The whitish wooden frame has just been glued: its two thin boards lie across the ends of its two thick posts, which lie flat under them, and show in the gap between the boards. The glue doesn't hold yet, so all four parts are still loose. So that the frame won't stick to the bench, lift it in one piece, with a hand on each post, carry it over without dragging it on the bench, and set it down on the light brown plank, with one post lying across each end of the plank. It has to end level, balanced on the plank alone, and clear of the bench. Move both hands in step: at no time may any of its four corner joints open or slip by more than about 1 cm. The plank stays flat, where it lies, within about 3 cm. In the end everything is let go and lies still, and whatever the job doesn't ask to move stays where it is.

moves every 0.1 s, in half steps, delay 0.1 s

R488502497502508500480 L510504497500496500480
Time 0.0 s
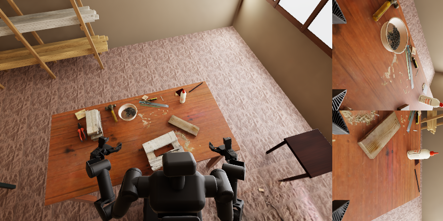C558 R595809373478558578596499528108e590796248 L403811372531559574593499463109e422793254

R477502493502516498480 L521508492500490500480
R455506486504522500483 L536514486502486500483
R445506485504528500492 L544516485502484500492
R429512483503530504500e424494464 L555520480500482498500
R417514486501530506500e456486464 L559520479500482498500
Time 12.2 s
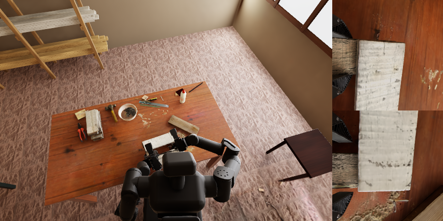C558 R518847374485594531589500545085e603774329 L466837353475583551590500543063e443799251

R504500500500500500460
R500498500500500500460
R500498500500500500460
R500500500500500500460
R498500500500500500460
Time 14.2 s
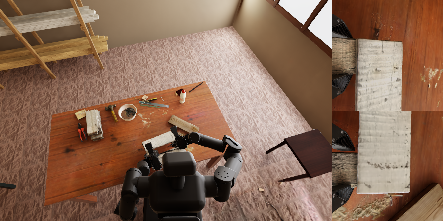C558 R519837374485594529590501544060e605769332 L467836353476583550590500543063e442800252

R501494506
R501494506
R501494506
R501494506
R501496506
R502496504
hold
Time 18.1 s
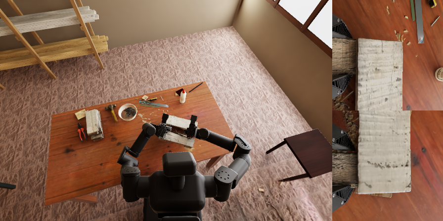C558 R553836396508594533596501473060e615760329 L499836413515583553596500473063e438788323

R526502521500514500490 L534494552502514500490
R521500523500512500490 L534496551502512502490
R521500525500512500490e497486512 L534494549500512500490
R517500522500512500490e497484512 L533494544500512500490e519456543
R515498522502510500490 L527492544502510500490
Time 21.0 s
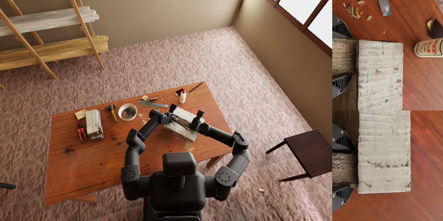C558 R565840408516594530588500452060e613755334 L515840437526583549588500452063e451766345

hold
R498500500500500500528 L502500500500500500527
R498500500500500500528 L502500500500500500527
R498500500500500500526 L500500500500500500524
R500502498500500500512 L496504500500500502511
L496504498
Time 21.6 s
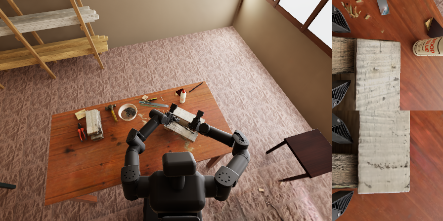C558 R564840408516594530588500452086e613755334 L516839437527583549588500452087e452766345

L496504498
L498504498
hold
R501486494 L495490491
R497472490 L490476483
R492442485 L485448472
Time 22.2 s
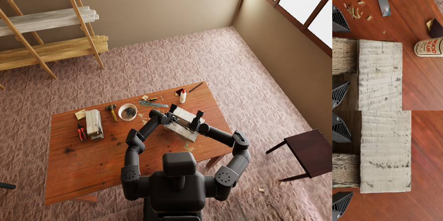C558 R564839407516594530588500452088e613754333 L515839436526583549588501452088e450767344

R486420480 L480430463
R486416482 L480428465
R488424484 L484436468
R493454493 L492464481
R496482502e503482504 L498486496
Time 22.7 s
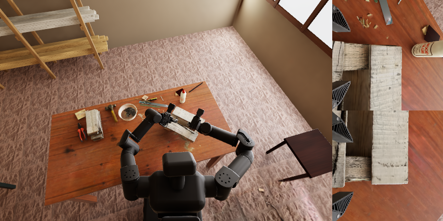C558 R561823402516594530588500452088e617749332 L510824427526583549588501452088e441768342

R502496502e502486504
R504496502
R502496500
R502498500
hold
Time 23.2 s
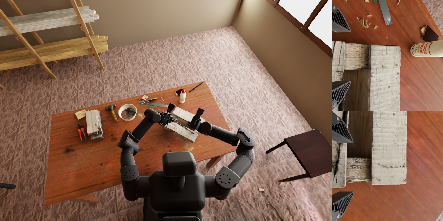C558 R561822402516594530588500452088e617747333 L510823427526583549588501452088e440768342

hold
hold
hold
hold
hold
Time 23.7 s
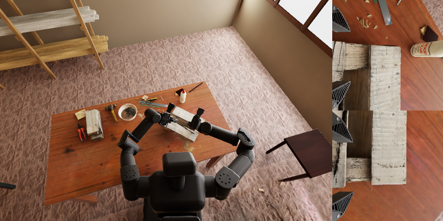C558 R561821402516594530588501452088e617747333 L510823427526583549588501452088e440768342

hold
hold
hold
hold
hold
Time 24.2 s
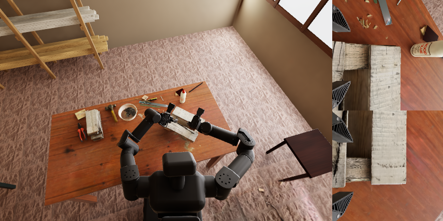C558 R561821402516594530588501452088e617747333 L510823427526583549588501452088e440768342

done
